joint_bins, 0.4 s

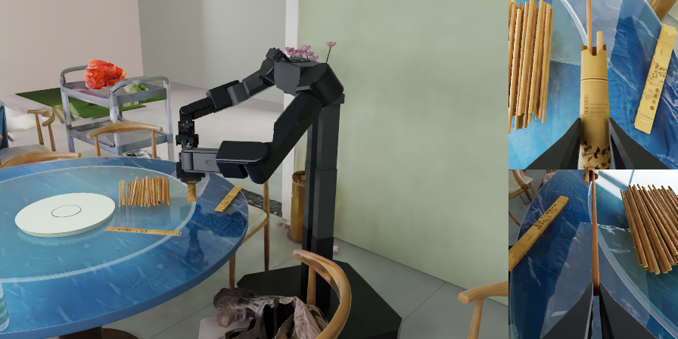R joints -33 59 46 -72 -22 69 -11, 493 -314 131, 14 80 -58, 99 -17 0, 6. L joints 53 -22 -66 69 47 -59 -40, 543 4 133, -12 -63 -77, -98 18 0, 28. Torso joints 39. Base. Camera 860 1729 813, -29 -89 -34, -95 31 0

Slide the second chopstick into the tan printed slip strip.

132 126 128 111 94 111 169 0 128 128 128 128 128 129 127 57 128 128 128 128
